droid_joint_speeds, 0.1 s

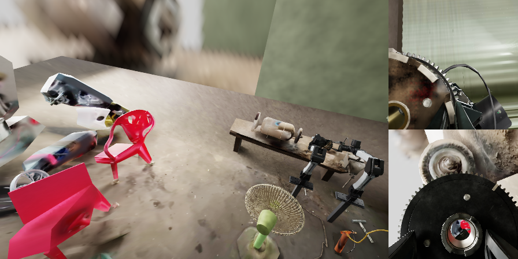R joints 10 92 69 -7 -52 98, 402 10 252, 39 87 -30, -58 -3 -81, 59. L joints -3 82 46 39 49 -89, 397 57 289, 63 -78 3, -7 -1 100, 7. Camera -1433 667 1517, 70 35 -62, 45 -89 0

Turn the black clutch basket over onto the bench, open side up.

[-0.06, -0.05, 0.00, -0.09, -0.04, 0.14, 0.39, 0.04, 0.03, -0.02, -0.07, 0.03, 0.00, 1.00]
